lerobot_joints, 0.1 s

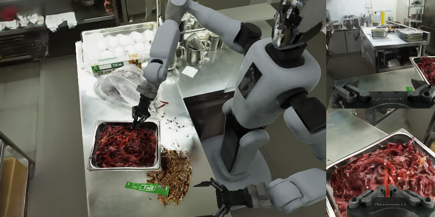R joints -140 -50 87 104 111 -25 16, 574 -54 161, 50 41 -76, 65 -76 1, 8. L joints 108 -61 -75 -135 -42 35 23, 424 339 250, 93 -25 -28, -27 -96 -1, 102. Camera 590 505 1091, -16 -56 -81, -96 26 1
{"right_j1.pos": -140.0, "right_j2.pos": -49.6, "right_j3.pos": 87.2, "right_j4.pos": 103.6, "right_j5.pos": 110.5, "right_j6.pos": -24.9, "right_j7.pos": 16.1, "right_grip.pos": 8, "left_j1.pos": 108.1, "left_j2.pos": -61.1, "left_j3.pos": -75.4, "left_j4.pos": -134.5, "left_j5.pos": -41.7, "left_j6.pos": 35.2, "left_j7.pos": 22.8, "left_grip.pos": 100}

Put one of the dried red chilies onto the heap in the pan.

{"right_j1.pos": -142.5, "right_j2.pos": -55.8, "right_j3.pos": 88.4, "right_j4.pos": 95.7, "right_j5.pos": 111.3, "right_j6.pos": -24.9, "right_j7.pos": 14.6, "right_grip.pos": 7, "left_j1.pos": 108.1, "left_j2.pos": -61.1, "left_j3.pos": -75.4, "left_j4.pos": -134.5, "left_j5.pos": -41.7, "left_j6.pos": 35.2, "left_j7.pos": 22.8, "left_grip.pos": 100}
